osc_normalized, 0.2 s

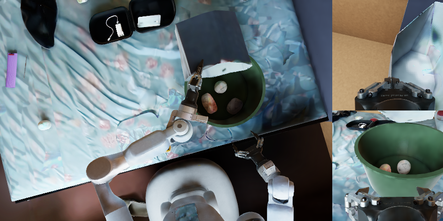R 290 -335 204, 76 21 -61, 26 -97 0, 103. L 646 -221 429, 84 -53 5, -7 -20 -98, 4. Camera 445 -63 1488, 5 3 -100, -27 -96 -5

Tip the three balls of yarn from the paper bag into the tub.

[0.000, 0.000, 0.000, 0.000, 0.000, 0.000, -1.00, 0.029, 0.271, 0.091, 0.007, 0.288, 0.028, 1.00]
